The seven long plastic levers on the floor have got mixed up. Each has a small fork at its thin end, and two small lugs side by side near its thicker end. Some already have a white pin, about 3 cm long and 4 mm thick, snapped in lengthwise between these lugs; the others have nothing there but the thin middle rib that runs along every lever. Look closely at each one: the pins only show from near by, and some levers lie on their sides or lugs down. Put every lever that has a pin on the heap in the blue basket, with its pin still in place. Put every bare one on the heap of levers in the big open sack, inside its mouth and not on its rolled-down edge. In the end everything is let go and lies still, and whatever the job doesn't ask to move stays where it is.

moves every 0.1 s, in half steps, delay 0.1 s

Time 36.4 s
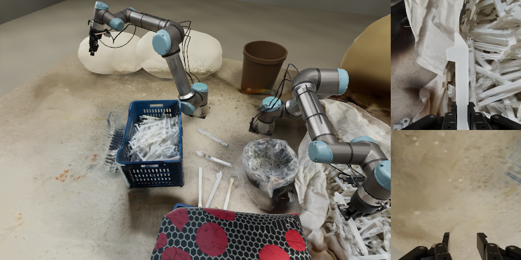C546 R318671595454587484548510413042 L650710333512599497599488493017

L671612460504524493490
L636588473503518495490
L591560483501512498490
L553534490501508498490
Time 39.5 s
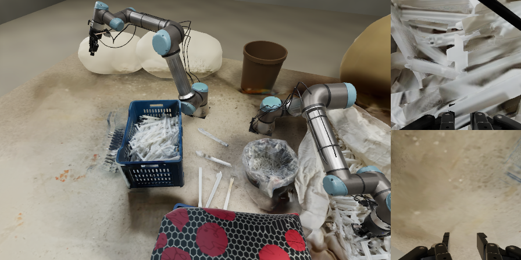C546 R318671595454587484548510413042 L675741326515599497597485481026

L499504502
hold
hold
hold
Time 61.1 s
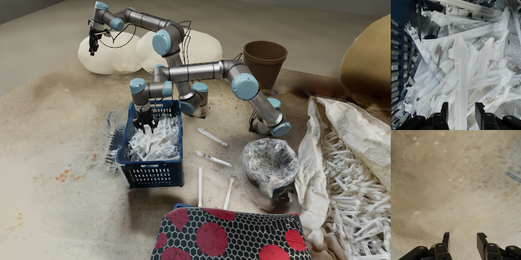C546 R318671595454587484548510413042 L433714453500600500600500507041

L703404383501492502500
L767392373501492502500
L704424410500494500500
L765420406500492500500
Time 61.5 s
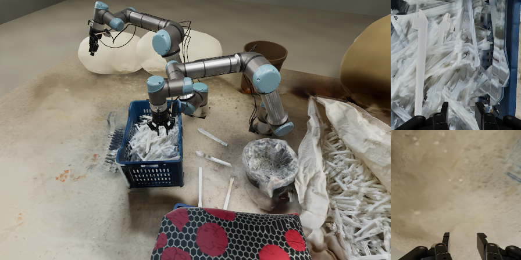C546 R318671595454587484548510413042 L458701438499600500599501510041

L704442435500494500500
L758442437502492499500
L700460458502494499500
L735464466501492502500
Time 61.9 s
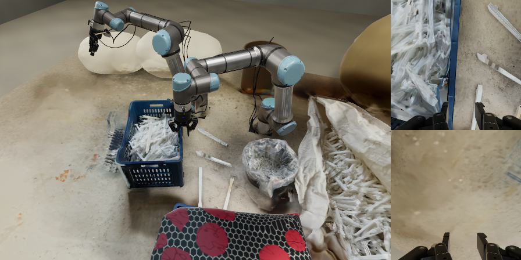C546 R318671595454587484548510413042 L486693428499600500599501513041

L736472476501492502500
L707482486501494502500
L651490492
L595496498
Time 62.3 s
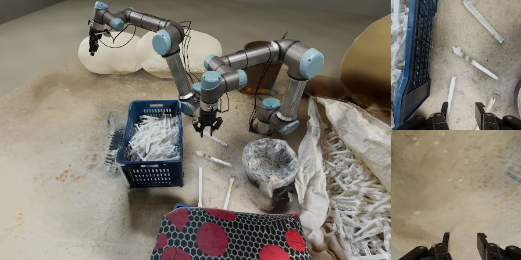C546 R318671595454587484548510413042 L513688425498600500599502516041

L550500501
L525502502
L511504501
L506504500
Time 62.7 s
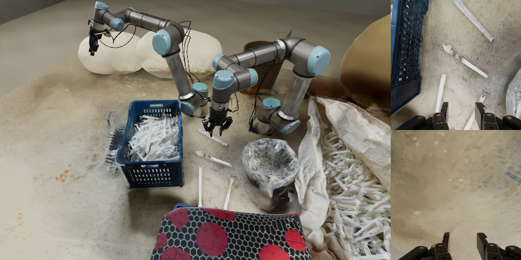C546 R318671595454587484548510413042 L521688424497600500599502517041

L502504501
hold
hold
hold
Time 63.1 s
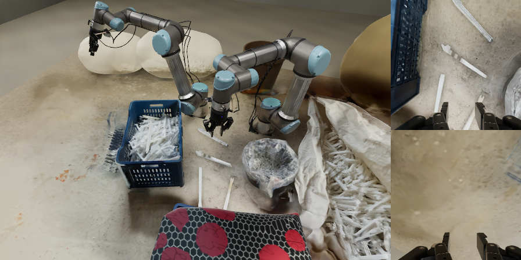C546 R318671595454587484548510413042 L522688424498600500599502517041

hold
L487516491
L465558468500506500500
L434622438501510502500
L412692407499518502500
L425670418499516502500
L422716405499518504500
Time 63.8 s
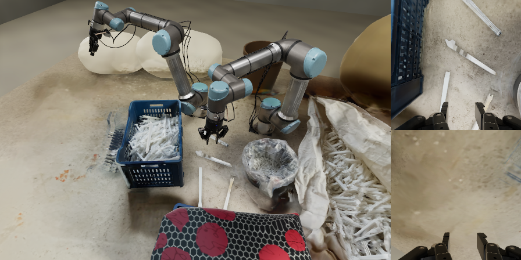C546 R318671595454587484548510413042 L515700418497600500599503513041

L431748400499520504500
L448704420501516502500
L459722422501518502500
L472710433499518502500
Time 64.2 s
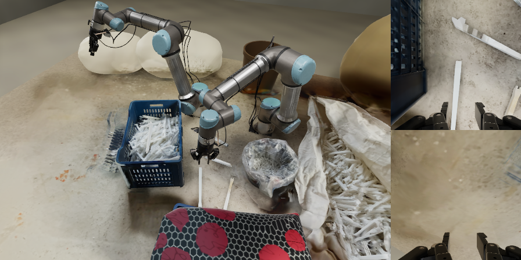C546 R318671595454587484548510413042 L506729406495600500600505505041

L482680447499514502500
L490632463499510502500
L496582478501506502500
L499546488
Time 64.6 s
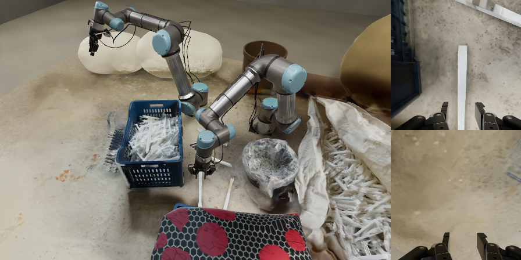C546 R318671595454587484548510413042 L503747401494600500600506499041

L500524494
L501512496
L501506498
hold
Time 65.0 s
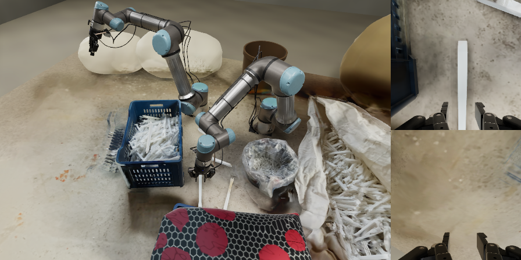C546 R318671595454587484548510413042 L503751400494600500600506498041

hold
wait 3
L498510501
L498522499
L498534499
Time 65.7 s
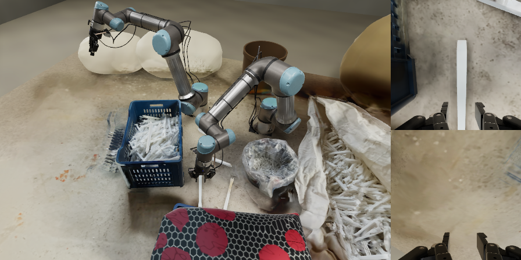C546 R318671595454587484548510413042 L503752399494600501600506498041

L497544497500502500500
L498544499
L499546498
L499546498
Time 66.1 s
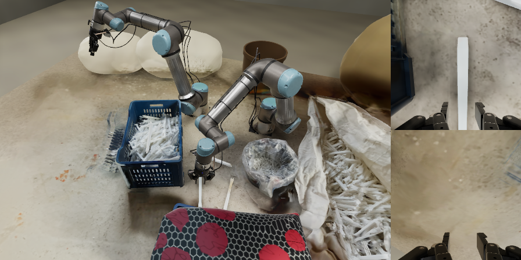C546 R318671595454587484548510413042 L503757399494600500600506498041

L500540500
L500534500
L500528500
L500522500
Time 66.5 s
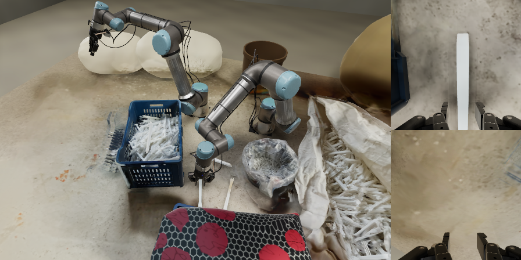C546 R318671595454587484548510413042 L503761399494600501600506498041

L501520502
L501514502500500500460
L502510501500500500460
L501506502500500500460
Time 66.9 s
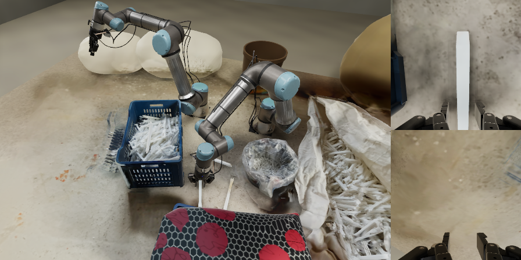C546 R318671595454587484548510413042 L503763399494600501600506498041

L500504500
L500504500500500500474
L500502500500500500484
L500502500500500500484
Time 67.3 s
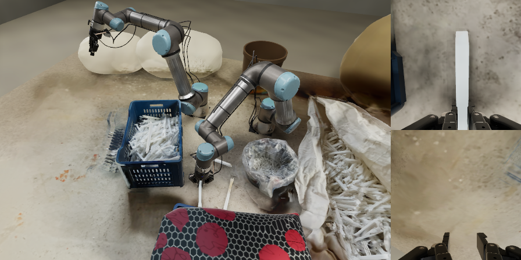C546 R318671595454587484548510413042 L503763399494600500600506498016

L500502500500500500484
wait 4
L500490500
L500478500
L502466501
L500454500
L498446499
L498446499
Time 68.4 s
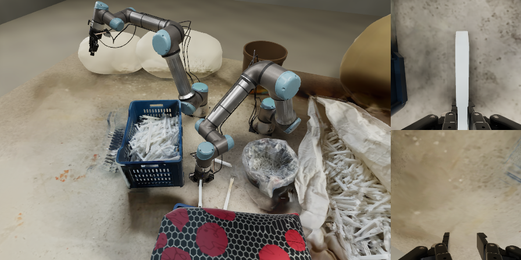C546 R318671595454587484548510413042 L503760399494600501600506498016

L498448499
L498460499
L498470499
L498480499
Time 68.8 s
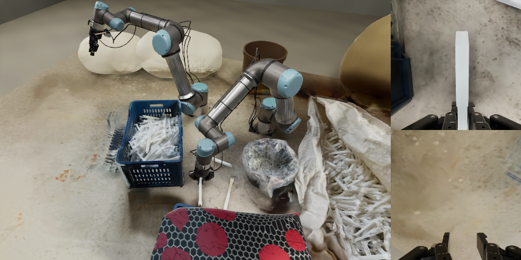C546 R318671595454587484548510413042 L503755399494600501600506498016

L498488499
L498490499
L498492499
L498494499
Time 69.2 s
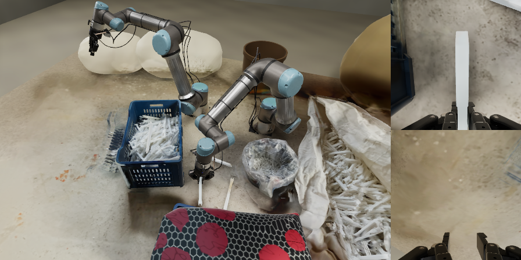C546 R318671595454587484548510413042 L503755399494600501600506498016

L499496498
L500498500
hold
hold
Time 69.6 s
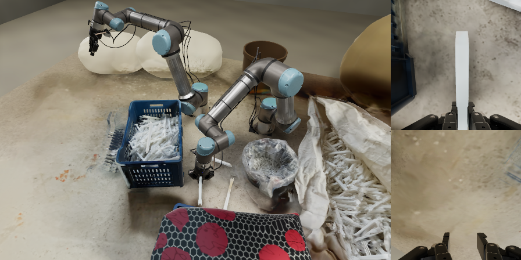C546 R318671595454587484548510413042 L503754399494600501600506498016

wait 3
L503498495496498499490
L509488477488488501490
L520470451472474505490
L533446421457458511490
L550416392441440519490
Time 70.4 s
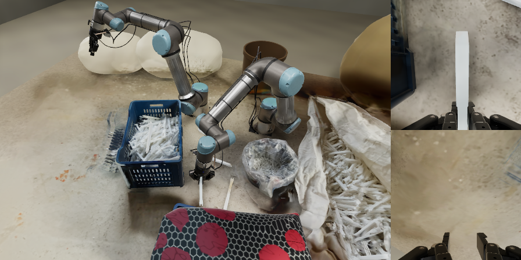C546 R318671595454587484548510413042 L504752396493600495600507502016

L570384372428422531490
L592348360418406544490
L619314360412394558490
L600346393430416549490
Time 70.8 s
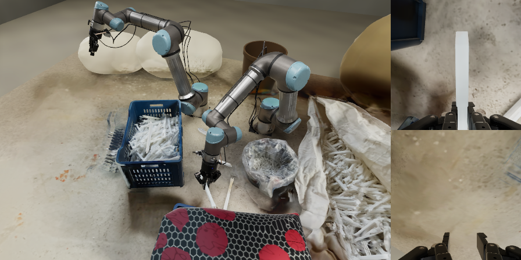C546 R318671595454587484548510413042 L511740382489593465594522527016

L622326406428412558490
L645312423427408569490
L674292438424402580490
L646334458439422567490
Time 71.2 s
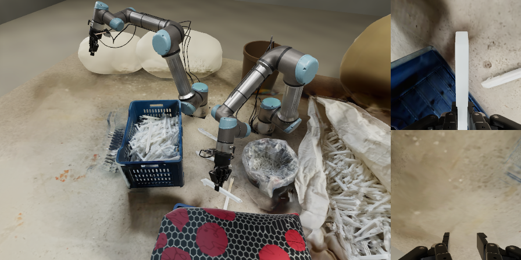C546 R318671595454587484548510413042 L528716368489570430565559548016

L661334477441424573490
L668344494442428573490
L671352505445432574490
L661370514450440569490
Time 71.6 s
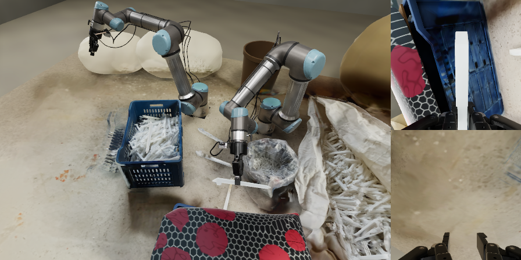C546 R318671595454587484548510413042 L545698365495550414533583546016

L628402516461454556490
L588436514475470538490
L552464509485482522490
L528482505492490510490
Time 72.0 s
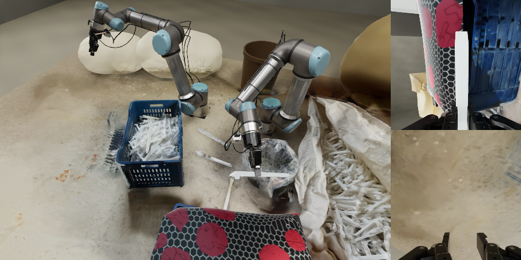C546 R318671595454587484548510413042 L561685367504534406502594534016

L513492503497496505490
L506498500
L502500501
hold
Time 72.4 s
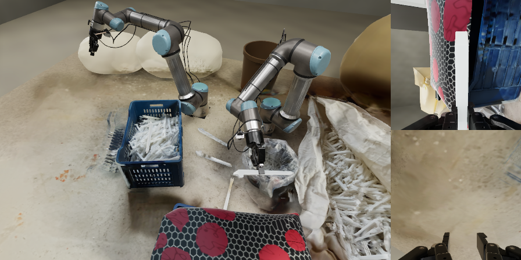C546 R318671595454587484548510413042 L563683367506532405498595532016

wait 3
L494500500
L477502498503504497490
L450502497507508494490
L414504495512514489490
L379508496515520486490
L345510501520526480490
L316514508525532475490
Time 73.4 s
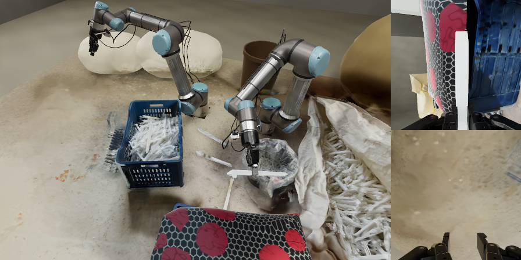C546 R318671595454587484548510413042 L555684367502536407503593536016

L293516521528538472490
L274518536533542469490
L260520554537544466490
L254520572538548463490
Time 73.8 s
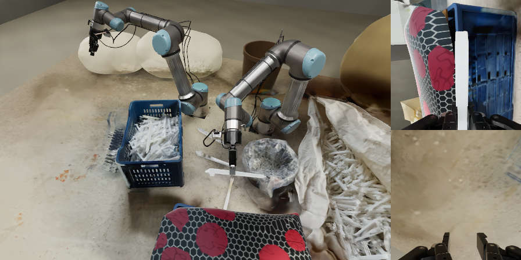C546 R318671595454587484548510413042 L531686369493546412519587545016

L253520593539548461490
L314514579531538469490
L320514594531538467490
L324514612532540465490
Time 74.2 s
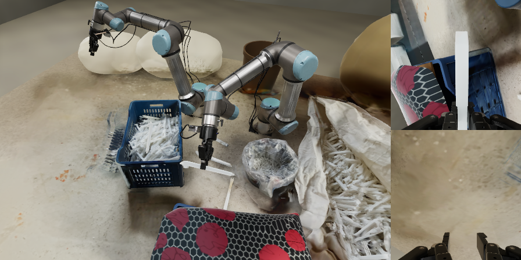C546 R318671595454587484548510413042 L501688379485562423542574552016

L320512635535542460490
L322510660538546457490
L335506675540546455490
L352502687540544455490
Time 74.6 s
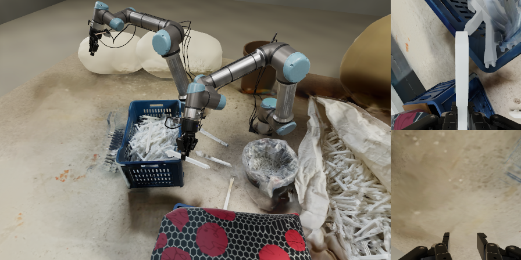C546 R318671595454587484548510413042 L479690395484576437563558553016

L374498692538542455490
L397494692536540456490
L418490687533536458490
L439486677531534461490
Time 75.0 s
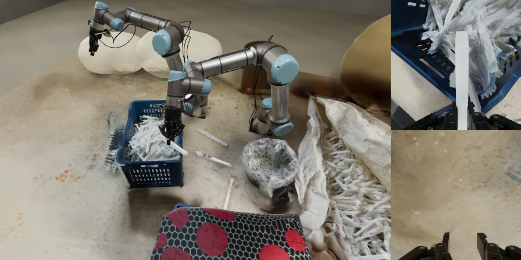C546 R318671595454587484548510413042 L466690415488586450578539549016

L455484662528530464490
L469482644525526469490
L478484623520522472490
L486486599515516478490
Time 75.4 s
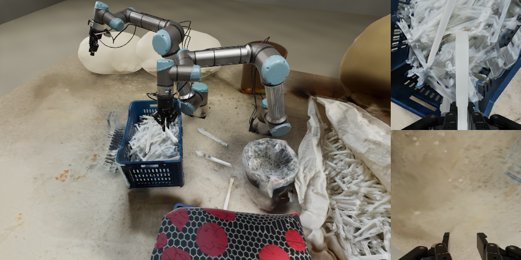C546 R318671595454587484548510413042 L460688434496592462589520541016

L492490572511512485490
L496494547508508490490
L497496528505504495490
L497498513
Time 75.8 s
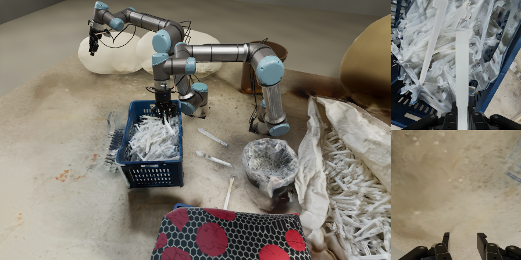C546 R318671595454587484548510413042 L459687445502595467592511537016

L496498507
L497500503
L497500503
hold
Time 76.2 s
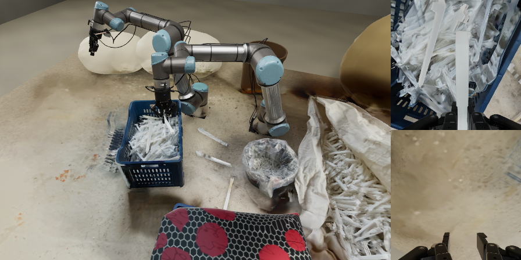C546 R318671595454587484548510413042 L459686445502595468592511537016

hold
L491520506506506498490
L473568522519520495490
L449628542537536492490
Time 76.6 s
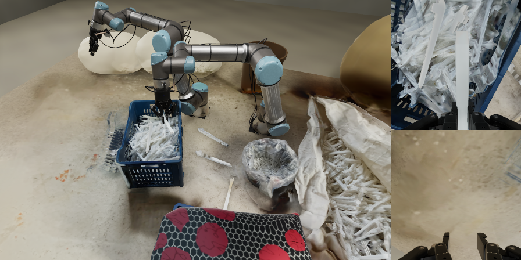C546 R318671595454587484548510413042 L458687446502595469593510536016

L431678559554552492490
L426698567561558495490
L437672560553552497490
L457622542537538501490
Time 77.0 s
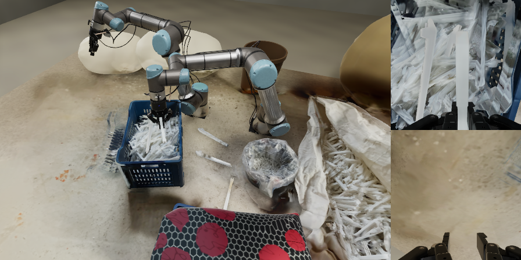C546 R318671595454587484548510413042 L451705452501599487598502520016

L475576525523524500490
L489540513513512501490
L495522505506506500490
L499512502
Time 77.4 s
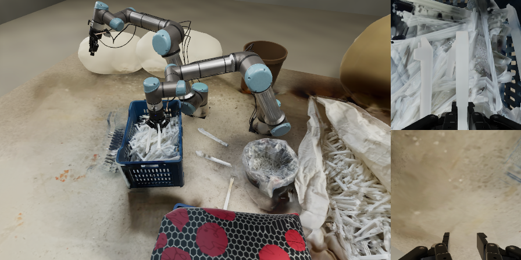C546 R318671595454587484548510413042 L446716456500600499600500507016

L500506500
L502504499
hold
hold
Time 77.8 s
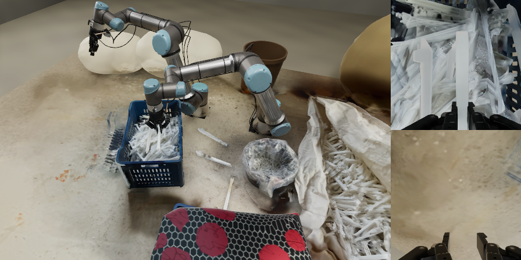C546 R318671595454587484548510413042 L446717457500600500600500506016

hold
hold
hold
L499496498
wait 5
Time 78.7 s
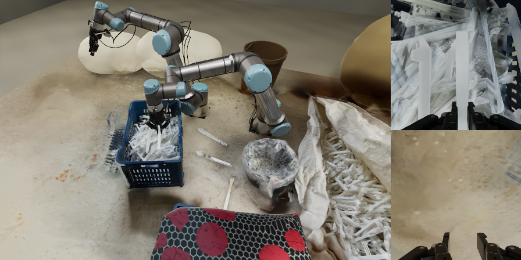C546 R318671595454587484548510413042 L446718456500600500600500507016

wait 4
L501512502
L501522502
L501526502
L502530501
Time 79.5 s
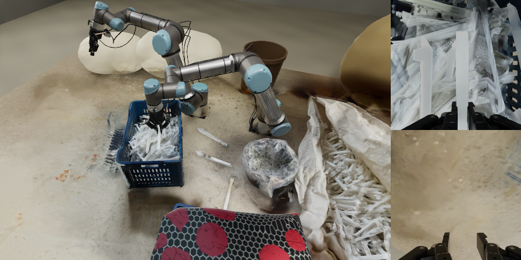C546 R318671595454587484548510413042 L446718456500600500600500507016

L501530502
L501530502
L501530502
L501528502
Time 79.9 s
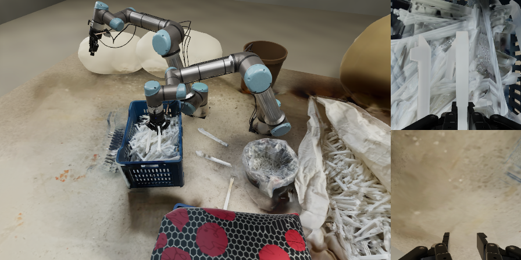C546 R318671595454587484548510413042 L446720456499600500600501507016

L502524501499500498514
L502518501499500498514
L502514501499500498514
L502512499499500498514
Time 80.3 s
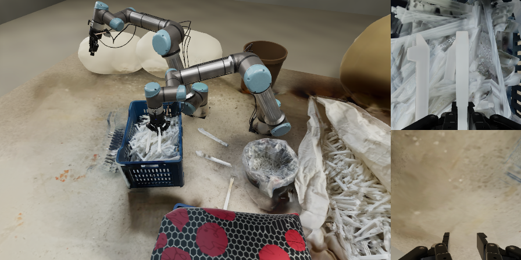C546 R318671595454587484548510413042 L446722456500600500600500507022

L500510500499500498508
L500508500
L501504502
hold
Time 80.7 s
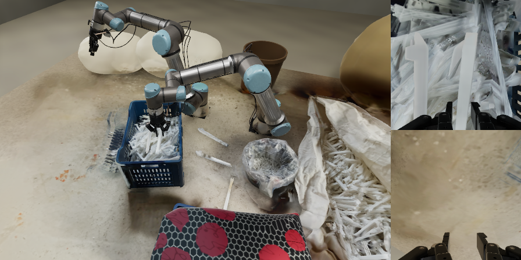C546 R318671595454587484548510413042 L446723456500600500600500507030

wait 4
L500486500
L499474498
L499462498501500502512
L498452499501500502512
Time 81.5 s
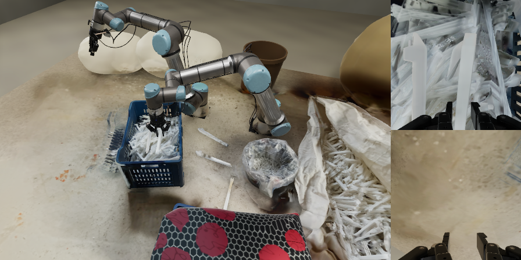C546 R318671595454587484548510413042 L447723457501600500600499507030

L498446499501500502512
L498446499501500502512
L498452499
L498452499
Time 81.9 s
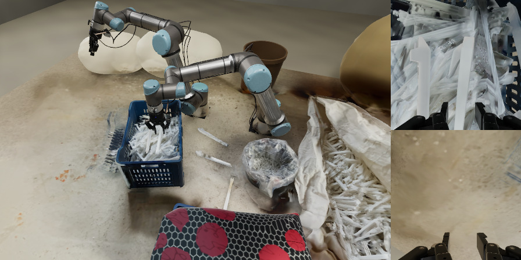C546 R318671595454587484548510413042 L447718457501600500600499507042

L498450499
L498448499
L499446498
L499452498
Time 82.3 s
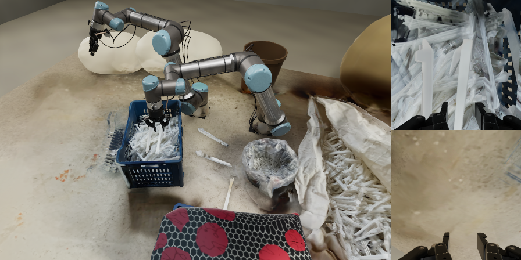C546 R318671595454587484548510413042 L446713457501600500600499507042

L499462498
L499474498
L498482499
L498488499
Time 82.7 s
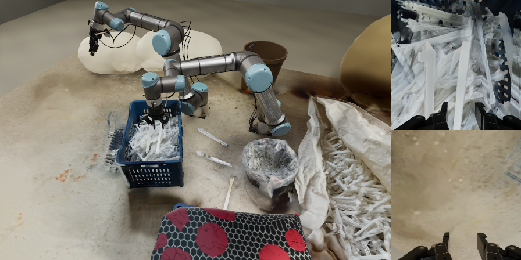C546 R318671595454587484548510413042 L447709457501600500600499507042

L498492499
L498492499
L499494498
L500496500
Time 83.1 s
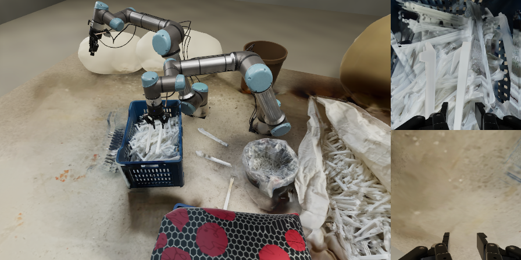C546 R318671595454587484548510413042 L446708456500600500600500507042

hold
hold
hold
hold
